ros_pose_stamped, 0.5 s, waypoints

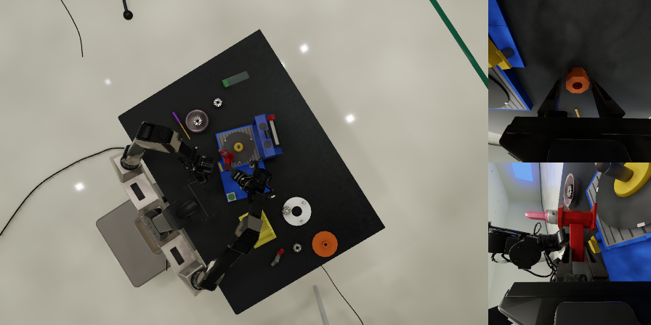R 346 61 111, -26 90 -36, 26 -30 -92, 22. L 228 157 24, 0 0 -100, -97 24 0, 57. Camera 382 -31 1459, 3 5 -100, 85 -52 0
right_pose: {position: {x: 0.3464, y: 0.0608, z: 0.1111}, orientation: {x: -0.805, y: -0.183, z: 0.032, w: 0.564}}
right_gripper: {position: 0.0220}
left_pose: {position: {x: 0.2280, y: 0.1573, z: 0.0241}, orientation: {x: -0.615, y: 0.789, z: -0.003, w: 0.000}}
left_gripper: {position: 0.0571}

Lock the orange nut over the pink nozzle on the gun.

right_pose: {position: {x: 0.3462, y: 0.0611, z: 0.1105}, orientation: {x: -0.804, y: -0.185, z: 0.033, w: 0.564}}
right_gripper: {position: 0.0000}
left_pose: {position: {x: 0.2280, y: 0.1581, z: 0.0233}, orientation: {x: -0.613, y: 0.790, z: -0.002, w: -0.005}}
left_gripper: {position: 0.0154}
